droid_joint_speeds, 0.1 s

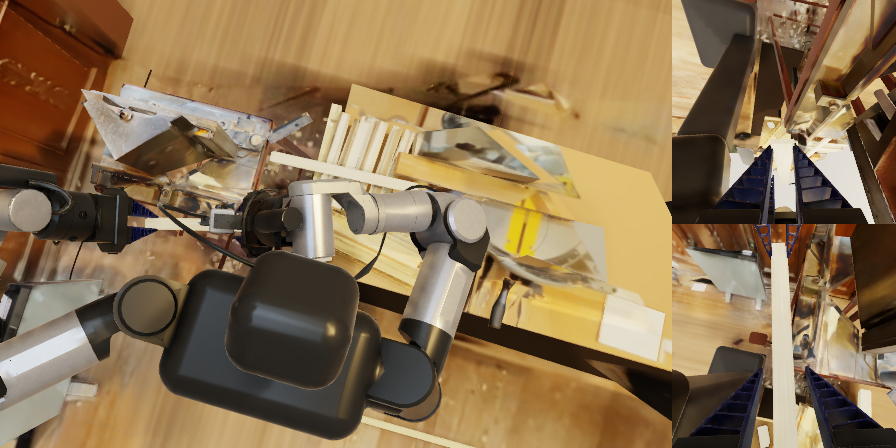R joints -81 -24 48 -124 -81 82 -83, 175 150 244, -15 59 -79, 97 25 0, 49. L joints 93 66 83 -136 137 68 -4, 132 317 238, 12 -46 -88, 97 25 0, 24. Camera 153 -55 1312, 7 2 -100, 27 -96 0

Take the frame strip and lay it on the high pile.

[0.05, 0.01, 0.07, 0.01, 0.08, -0.04, -0.03, 0.56, 0.00, 0.00, 0.00, 0.00, 0.00, 0.00, 0.00, 1.00]
